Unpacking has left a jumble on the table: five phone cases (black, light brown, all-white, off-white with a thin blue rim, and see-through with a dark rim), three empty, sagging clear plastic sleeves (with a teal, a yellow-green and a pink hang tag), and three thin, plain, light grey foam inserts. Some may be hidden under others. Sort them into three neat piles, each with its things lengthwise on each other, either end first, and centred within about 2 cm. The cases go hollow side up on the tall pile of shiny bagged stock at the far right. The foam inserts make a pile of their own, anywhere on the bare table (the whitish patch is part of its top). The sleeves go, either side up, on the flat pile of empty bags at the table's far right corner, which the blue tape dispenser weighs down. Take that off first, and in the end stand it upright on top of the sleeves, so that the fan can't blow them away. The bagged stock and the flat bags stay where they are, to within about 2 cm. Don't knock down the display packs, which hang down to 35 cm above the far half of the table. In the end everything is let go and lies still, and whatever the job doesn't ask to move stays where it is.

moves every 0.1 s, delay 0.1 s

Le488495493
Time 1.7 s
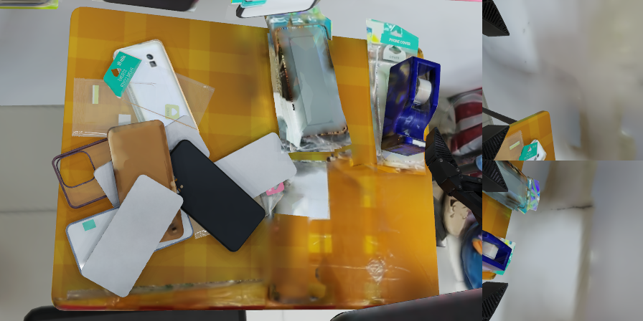C570 R634683320470527592595501531103e636657176 L466685309517559579598498481103e486674191

Le476490486
L496500498e469486482
L496501497e469484482
L496501497e470482483
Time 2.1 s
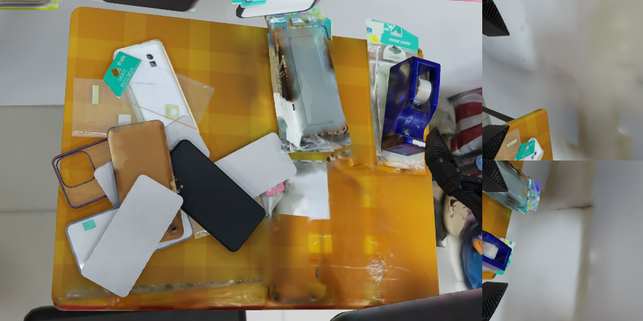C570 R634683320470527592595501531103e636657176 L467684310517558580598497481103e479670187

L496502497e471481484
L491501497e467477483
L490502497499499503500e465473483
L490501498499498503500e464470484
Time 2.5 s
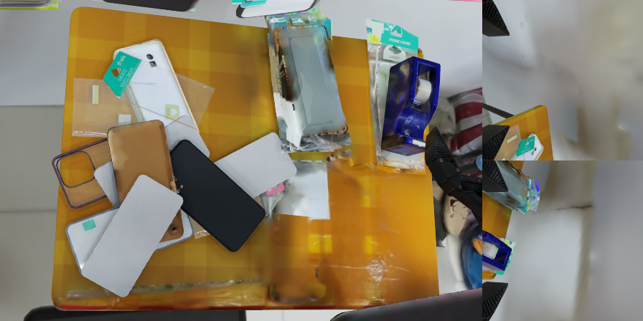C570 R634683320470527592595501531103e636657176 L469685310519558579598496480103e469664182

L493501498e464468485
L495499499e464466487
L497500499e465464488
Le465462490
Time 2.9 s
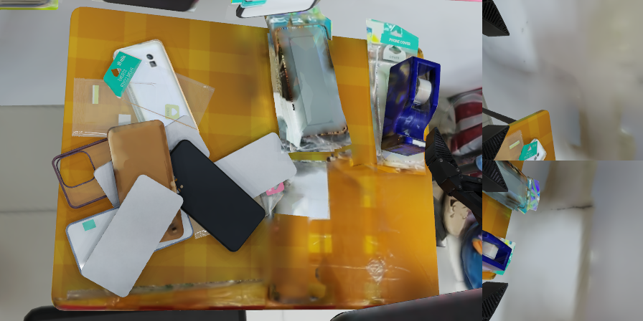C570 R634683320470527592595501531103e636657176 L467685310517558579598498480103e458655178

Le466461493
Le467460495
Le469459498
Le470459500
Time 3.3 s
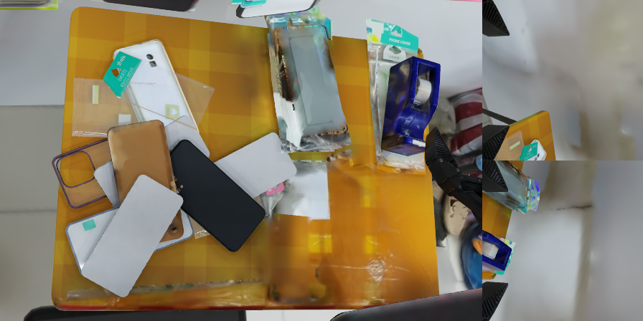C570 R634683320470527592595501531103e636657176 L466685309517559579598499481103e449645176

hold
hold
L501498502
L500497502
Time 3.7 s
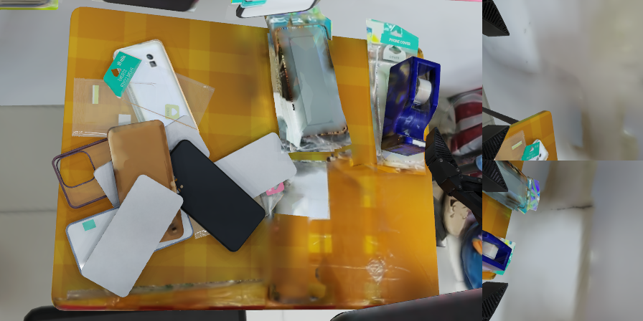C570 R634683320470527592595501531103e636657176 L466685309516559579598498481103e444637176

hold
hold
hold
hold
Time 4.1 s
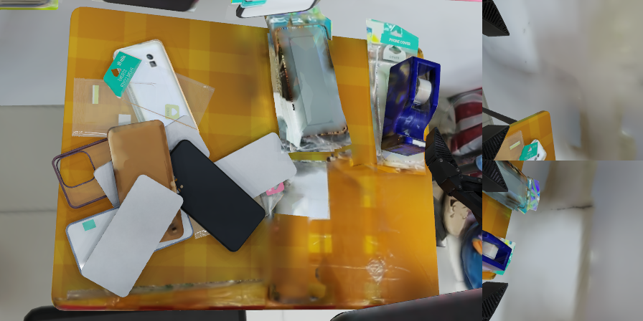C570 R634683320470527592595501531103e636657176 L466685309516559579598498481103e443636176

hold
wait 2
R500504500497504500500
R499509501494507499500
R496512500490510499495e512493498
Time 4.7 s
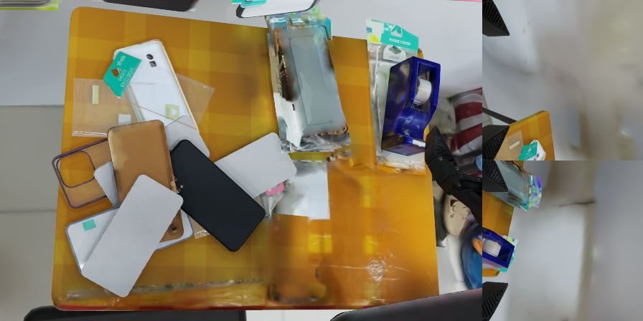C570 R634684320474530592596501527103e636657176 L466685309516559579598498481103e442635176

R496514500488513499495e515494502
R493516499487512498492
R492515501488512499494
R493510504490511499493
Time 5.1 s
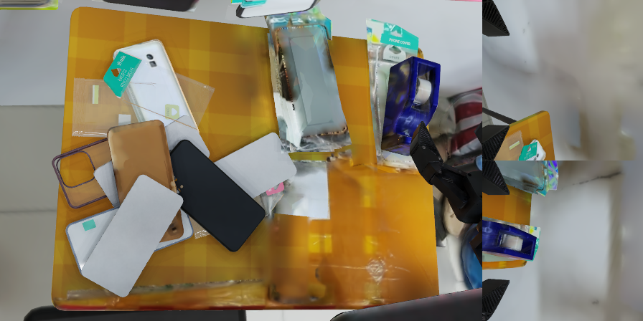C570 R635692319493547588600502507097e638657178 L466685309516559579598498481103e442635176

R494507504492510500495e503513520
R495505504494508500500e507509519
R497503503497503499500
R496502503497503500500
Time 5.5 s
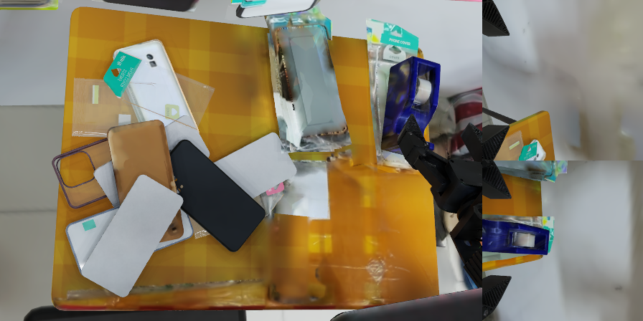C570 R633696320505557582600502493092e638663185 L466685309516559579598498481103e442635176

R498505501495505499500
R497504503495506500500e500509517
R497503503496506500500e502508517
R500504502496504499500
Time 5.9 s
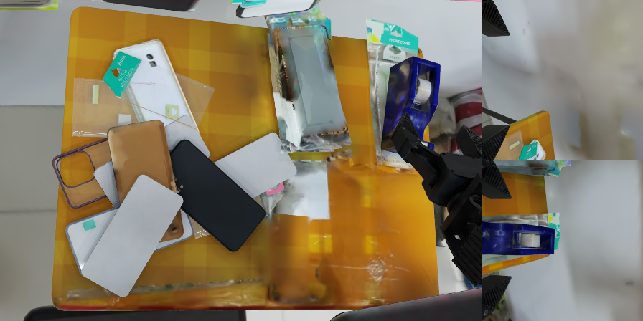C570 R633699320511563577599501485092e636666190 L466685309516559579598498481103e442635176

R497502502
R499500503
R500500501
hold
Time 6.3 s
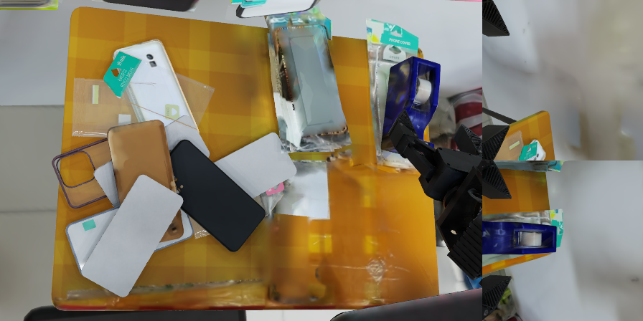C570 R633699321513565575599500483092e636668194 L466685309516559579598498481103e442635176

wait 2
R501507507500500500495
R502513515500501500495
R503521522500500500492
R502522524501500500494e515500518
R502518517e516498513
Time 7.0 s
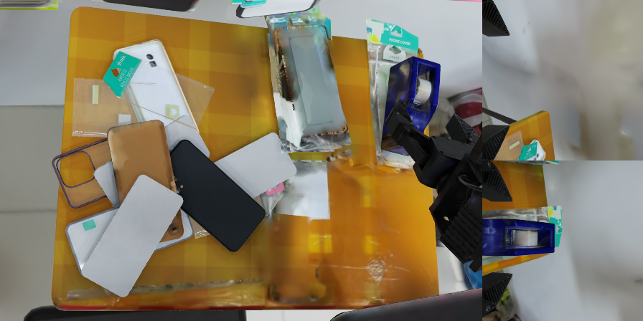C570 R634705327514564575598500482086e637669198 L466685309516559579598498481103e442635176

R501518508499499500486
R500518505500500500487
R500517503500500500490
R498511501499499500482
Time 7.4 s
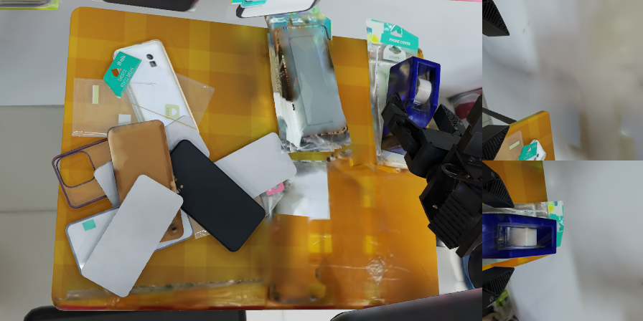C570 R635712331514564576598500482073e640669200 L466685309516559579598498481103e442635176

R500506500499500500485
R500502500500500500468e508496501
R500501500500500500475e509496500
R501501499500499499483
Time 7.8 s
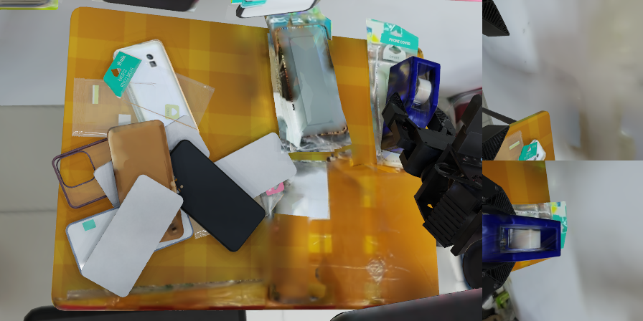C570 R635714331514564576598501482052e641668201 L466685309516559579598498481103e442635176

R500501499500500499487
R500499499500500500487
R500495500500500500487
R500488501
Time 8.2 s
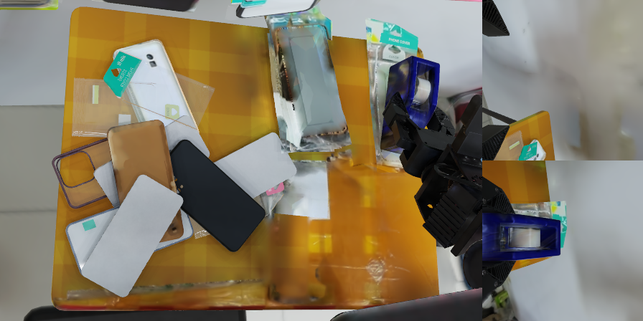C570 R635714331514564575598500482050e642668201 L466685309516559579598498481103e442635176

R501481502
R502482505
R502486506
R501493504
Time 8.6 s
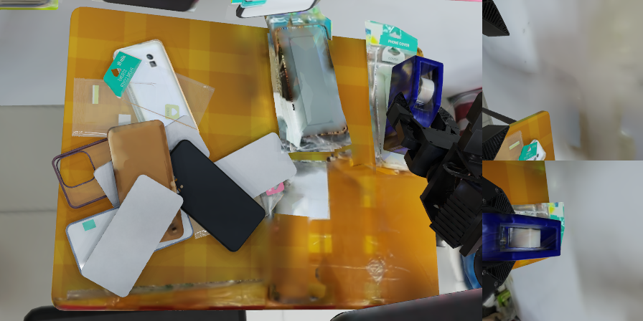C570 R634711330514565574598500482050e643668201 L466685309516559579598498481103e442635176

R501494504
R501494504
R501494504
R500495503
R500496502
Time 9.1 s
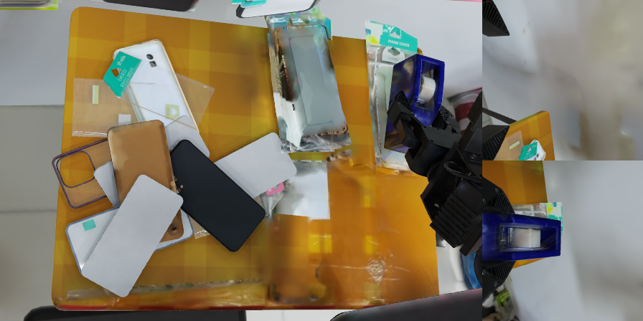C570 R634710331514565575598500482050e643668202 L466685309516559579598498481103e442635176

R501497501
hold
hold
hold
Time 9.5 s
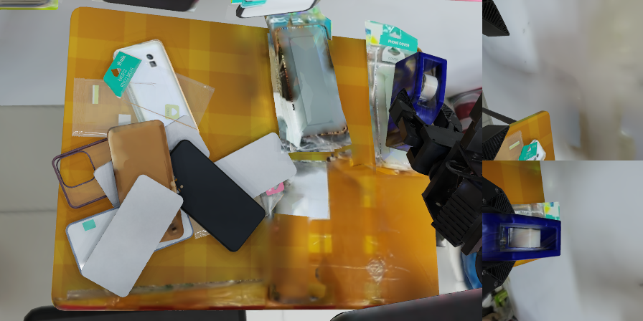C570 R635709331514564575598500482050e643667201 L466685309516559579598498481103e442635176

hold
R499500487500498500490
R499500473500496500490
R500503462499494500490 L507503496500501500500
R500505459498494499490 L513505492501502500500
R501505458498495499490 L517507488501503500500
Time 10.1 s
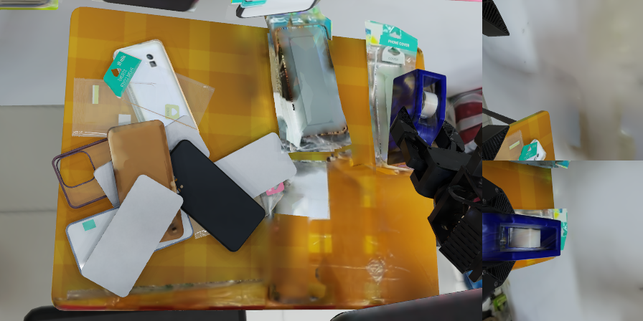C570 R634708322509563577599501488050e646662191 L467685309516558580598498481103e443635175

R500504458498494500490 L522509485500503499500
R500504458498494500490 L526510483500503499500
R501505458498495499490 L527510482501504499500
R500505457499494499490 L528511480501504499495
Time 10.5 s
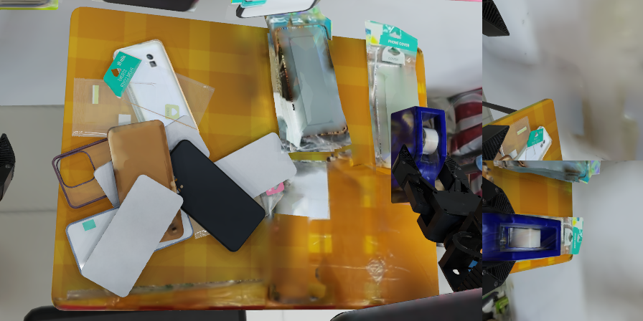C570 R633708307503563577600500496050e648649176 L475687304520557580597499477103e446634170

R500505457498494500490 L528512479501504499495
R500506456497495500490 L530512479500504499500
R501505457498495499490 L530513479500504499500
R500505457499495500490 L530511480501504499500
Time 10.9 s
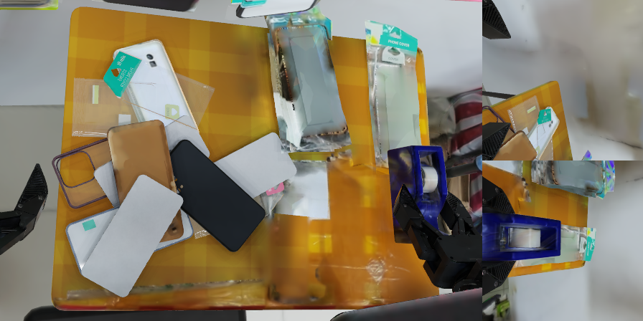C570 R632708293496563577600500505050e648634165 L485691297524555580596500471099e450631165

R500507457498495500490 L528512479500504499500
R502517469497497500490 L530512478500504499500e501489494
R501524482 L532512478501504499500e500490496
R500521492 L529512480500504499500
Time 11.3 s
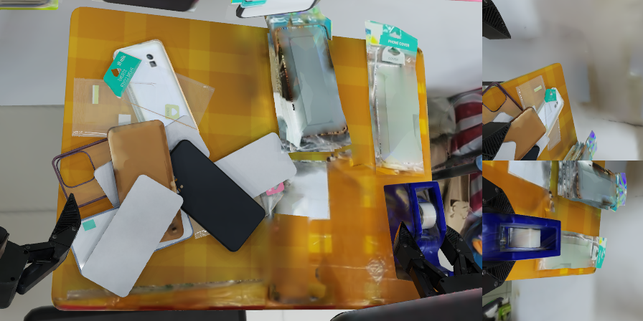C570 R632711280492564576599499511050e647623159 L496694289528552581594501467099e451628162

R499512497e504503504 L528512480500504500495
R499506498e506500503 L529511480501504500495
R499504498 L527511480500504499500
R499504497 L527511480501504499500
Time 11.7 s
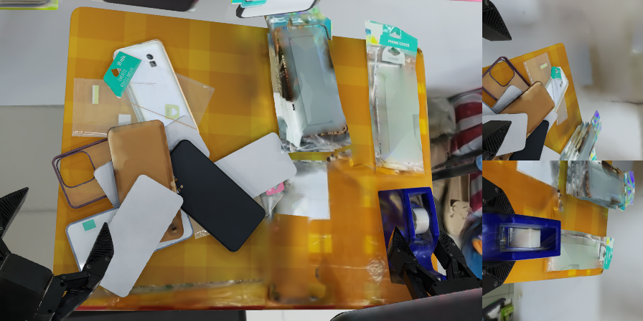C570 R631715280492564576599500511050e648624160 L506698282532551580592502461095e452627161

R500503498 L527510481501504500500
R500503498 L526511481500503499500
R500503498 L516505490
R500503498499500500535 L513505492500502500500
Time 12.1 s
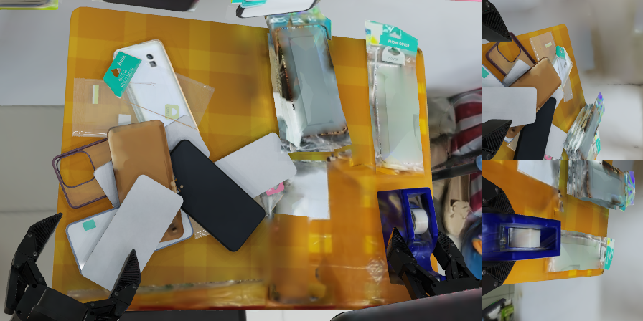C570 R631715280492564576599500511050e648624160 L515702275536550579590502457094e453627160

R500503498499500500535 L513504493
R500502497499500500529 L513504492501502499500
R500502497499500500512 L511503493
R500502498 L509503494
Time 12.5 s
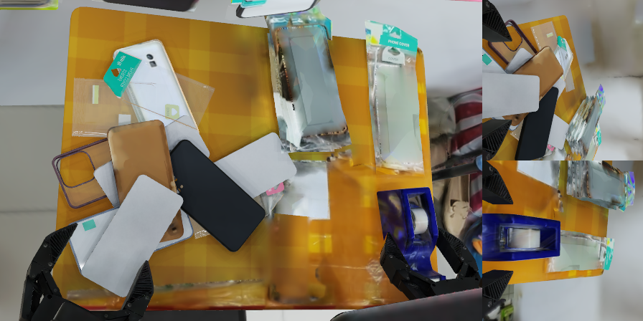C570 R631715280492564576599500511082e648624160 L520703272538549579589503455094e453628160

R500501498 L508502496500501500500
R500501499 L506502497
L506502497
L506501496501501500500
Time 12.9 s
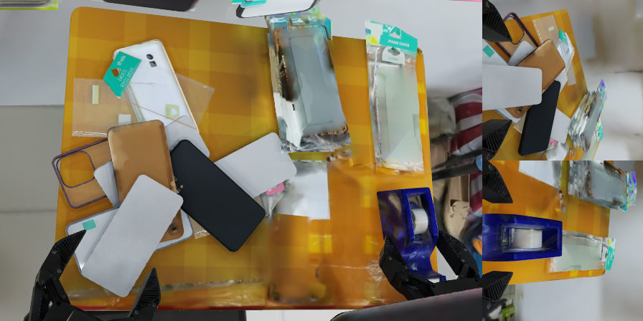C570 R631715279492565576599500511084e648624160 L522704270539549578589503454094e454628159

L506501497
L504502497
L502500499
hold
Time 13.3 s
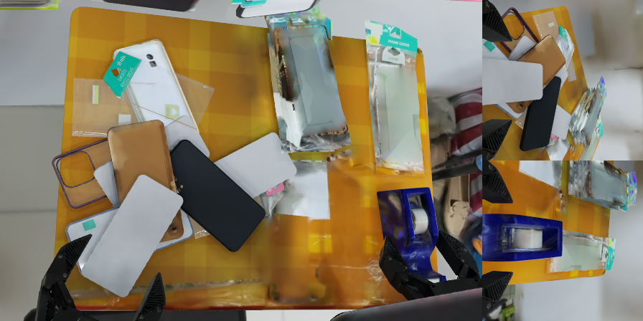C570 R631715279492565576599500511084e648624160 L524705269539548578588503453094e455629159

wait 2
L504505506500500500495
L506510511500500500495
L508516517501501501494
L509519519
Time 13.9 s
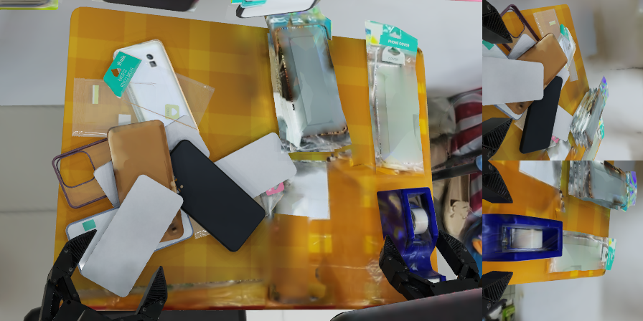C570 R631715279492565576599500511084e648624160 L525708271539549578588503454090e456633160

L507519515
L504517510
L503512505
L502507503
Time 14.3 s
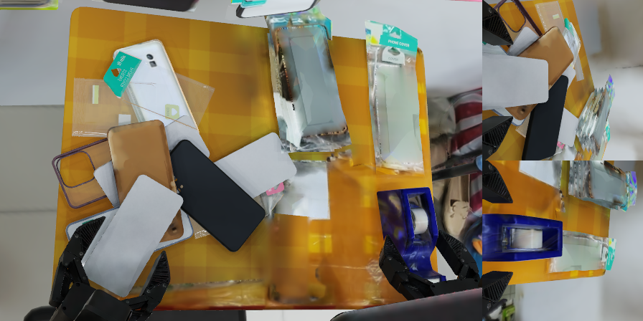C570 R631715279492565576599500511084e648624160 L527715276539548578588504453087e459641163

L502502501500500500474
L501501500500500500474
L501500500500500500479
L501499500500500500492
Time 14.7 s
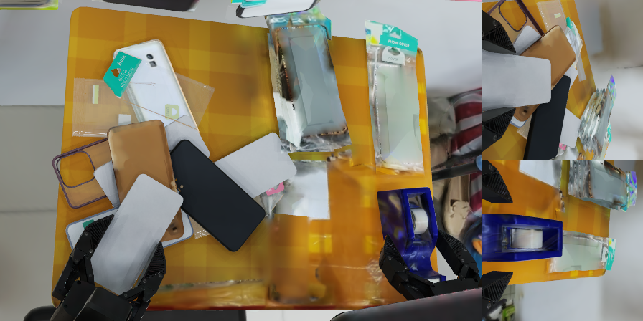C570 R631715279492565576599500511084e648624160 L527716276539548578588504453069e460642163

L501490500500500500493
L501481500500500500493
L500471500500500500493
L499466499
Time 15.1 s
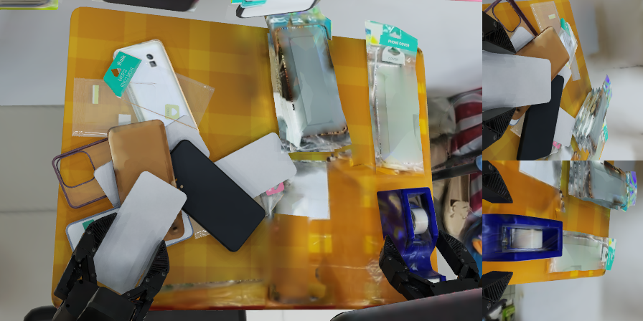C570 R631715279492565576599500511084e648624160 L528711276539548578588505453069e459640163

L500477499
L500493499
L499501499500500500504
hold
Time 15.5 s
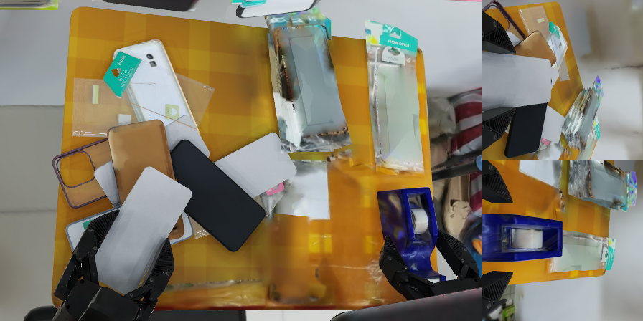C570 R631715279492565576599500511084e648624160 L528704276539548579588504453069e457637162

L499501500500500500490
hold
L499501500500500500504
hold
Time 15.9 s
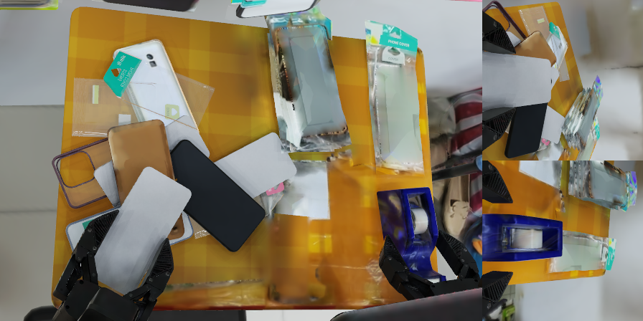C570 R631715279492565576599500511084e648624160 L528704276539548579588504453068e457636162

hold
L501499500500500500490
hold
R501494500 L511501499499505501504
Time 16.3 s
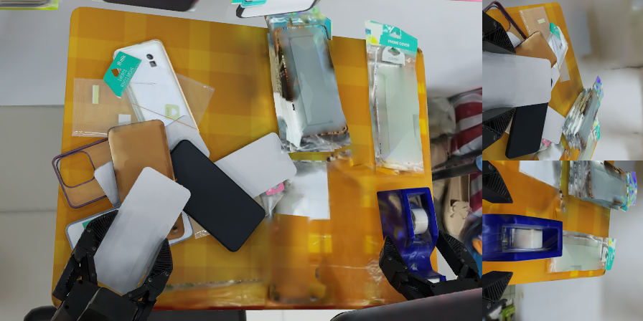C570 R631715279492565576599500511084e648624160 L528704276539548579588504453068e457637162

R501489500 L522504498498509501500
R501486500 L533503499499513501500
R501488499 L537503499499514502490
R501491499 L529500501500511501490
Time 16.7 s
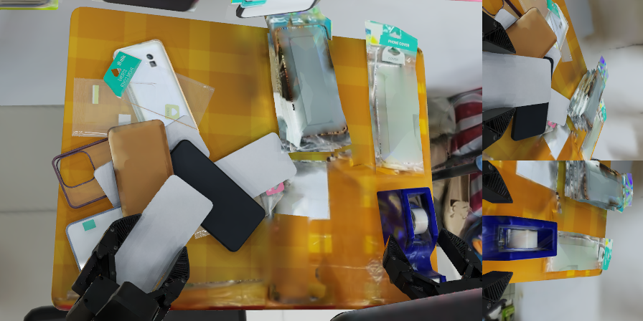C570 R631712279491565576599500511084e648621159 L536707274548552571581505442068e455641166

R501486496 L530499501500512501504
R502480493 L534503499499514502500
R502483493 L530500501500511501500
R502483492 L530500502500511501490
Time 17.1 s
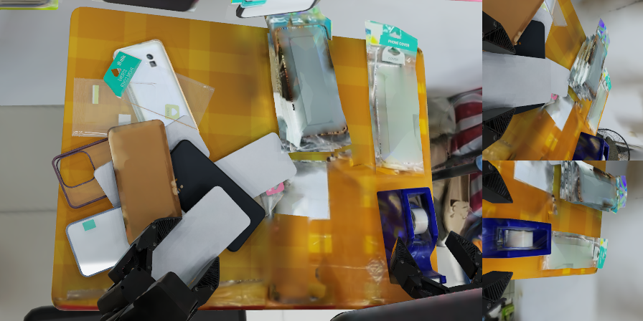C570 R631707277491565576599500511084e647616157 L548708273558554561570505429068e455649173

R501480491e502471497 L535503500498513501490
R501482492e505473499 L530500502499511501504
R501492495 L530499503500511501500
R501497499 L535502500500513502500
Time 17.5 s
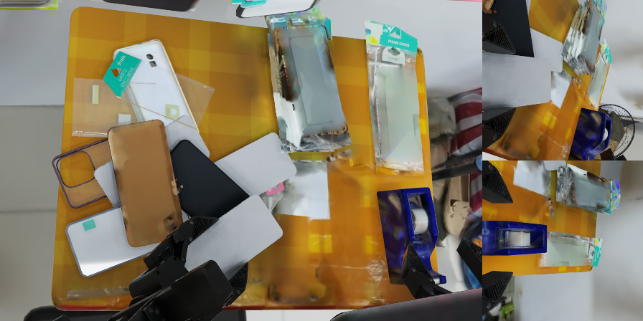C570 R632701274491565576599500511084e647608156 L560710272566557549557504418068e458657182

R500498501 L530501502500511501490
L530500502500512501490
Re507496504 L533503501499513502504
Re508496504 L530501502500511501500
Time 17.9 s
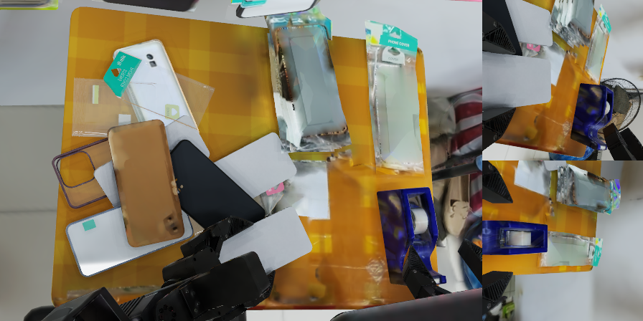C570 R632700274492565576599500511084e648607156 L572712270572560535542503409068e462665193

L531500503500511501500
L534503500499513502500
L530500502500511501490
L529500503500511501490
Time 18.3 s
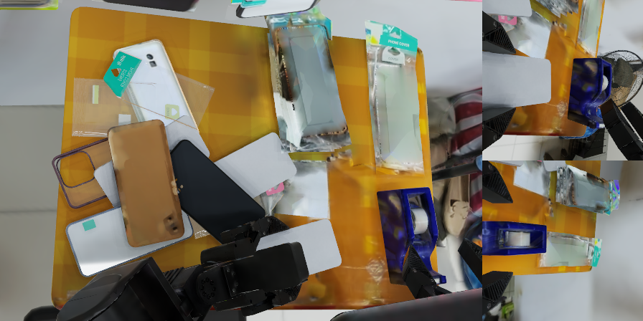C570 R632700274491565576599500511084e649606157 L584714269575562522527502404068e469672206

L529503500499512501504
L528502501500511501500
L517501502500506501500
Re506497504 L511505501500504501490
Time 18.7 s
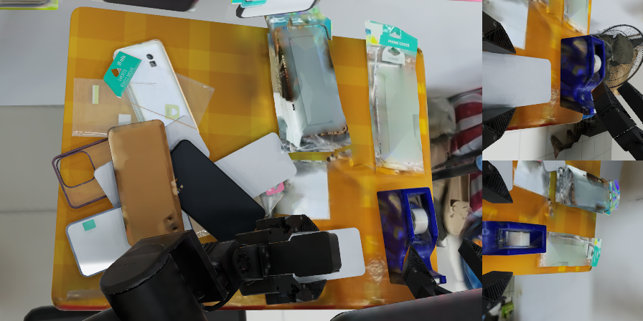C570 R632700274491565576599500511084e650606157 L594715268577564510512500401068e475675217

Re506497504 L508510500500503500504
L507511499
L505509498499502500500
L505507498499502500490e502500507
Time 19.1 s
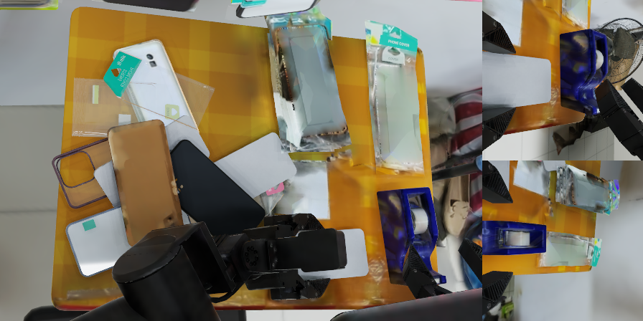C570 R632700274491565576599500511084e651605158 L597719268577564507509500400068e477676220

L504505499
L504505500501502501504
L504505499
L503503500
